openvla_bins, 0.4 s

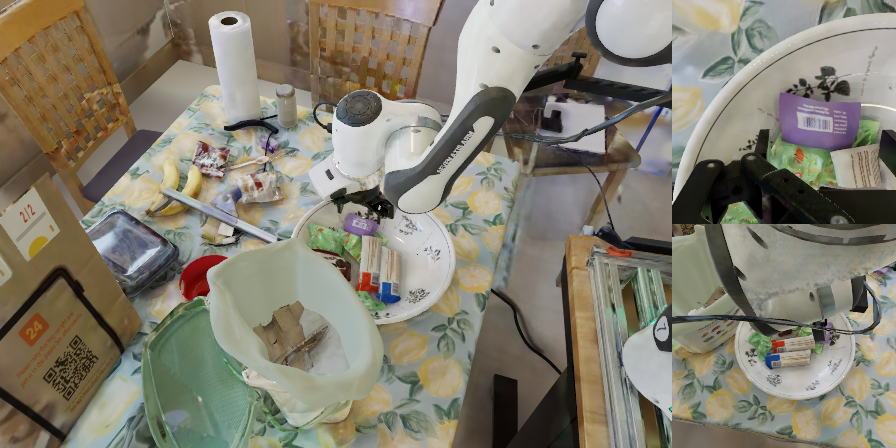R 51 -20 1093, 5 44 90, 95 27 -18, 82. Camera 902, 0 -65 -76

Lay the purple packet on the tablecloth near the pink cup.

130 138 142 126 130 122 234
